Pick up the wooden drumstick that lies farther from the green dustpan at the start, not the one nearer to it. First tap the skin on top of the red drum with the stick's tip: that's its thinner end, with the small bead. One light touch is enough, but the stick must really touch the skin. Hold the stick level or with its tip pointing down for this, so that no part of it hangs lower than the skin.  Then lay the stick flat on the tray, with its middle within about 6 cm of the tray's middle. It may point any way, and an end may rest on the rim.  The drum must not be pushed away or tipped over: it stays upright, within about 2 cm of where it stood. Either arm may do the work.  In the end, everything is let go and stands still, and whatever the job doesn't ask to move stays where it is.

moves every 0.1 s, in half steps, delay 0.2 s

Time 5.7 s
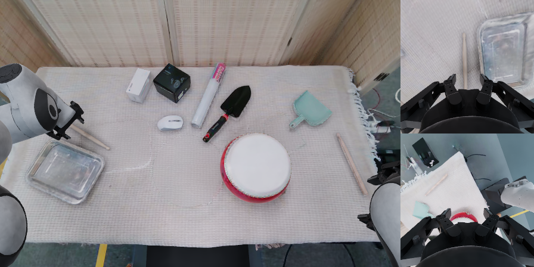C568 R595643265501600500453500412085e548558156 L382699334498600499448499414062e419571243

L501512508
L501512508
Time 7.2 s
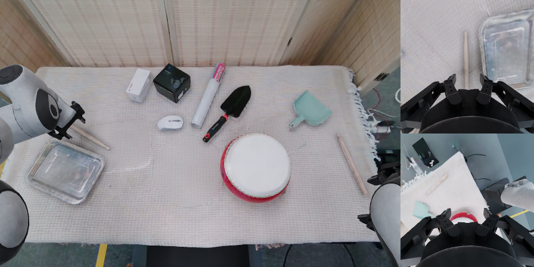C568 R595643265501600500453500412085e548558156 L382701335500600500448500415062e418572245

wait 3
L501498496
L506518499500498498488
L508534501500498498488
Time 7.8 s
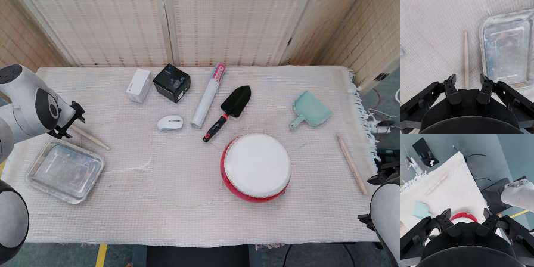C568 R595643265501600500453500412085e548558156 L382701336500600500448500415062e418572245

L508538501500498500488
L504544501
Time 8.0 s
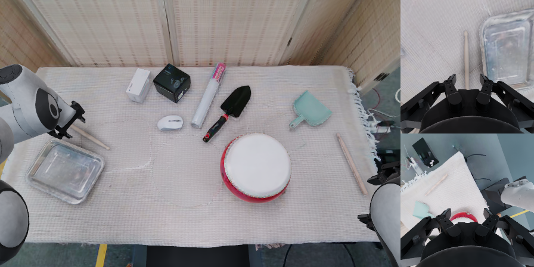C568 R595643265501600500453500412085e548558156 L383702336500600500449500414051e418573245

L502540502
L503534504
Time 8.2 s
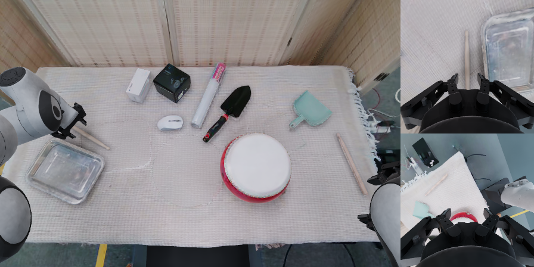C568 R595643265501600500453500412085e548558156 L383705336500600500449500414050e418574246

L503528504
L501522504
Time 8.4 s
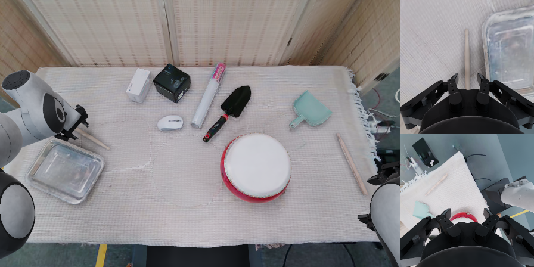C568 R595643265501600500453500412085e548558156 L383709335500600500449500414050e418575248

L501520504
L499520504
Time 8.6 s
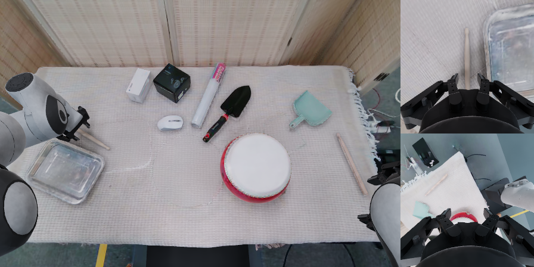C568 R595643265501600500453500412085e548558156 L384710336500600500449500414050e418576249

L499520504
L499516504
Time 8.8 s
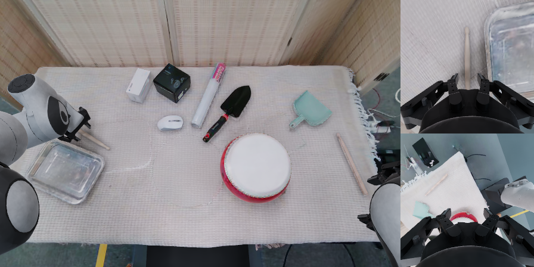C568 R595643265501600500453500412085e548558156 L384712336500600500449500414050e418577249

L501510504
L501506504
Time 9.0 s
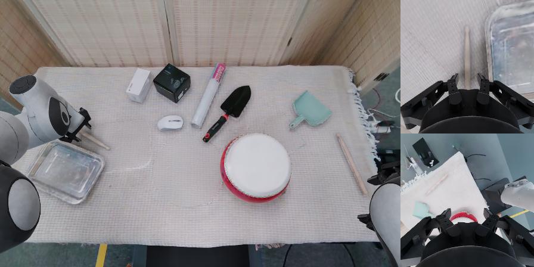C568 R595643265501600500453500412085e548558156 L383713336500600500449500414050e417578250

hold
hold
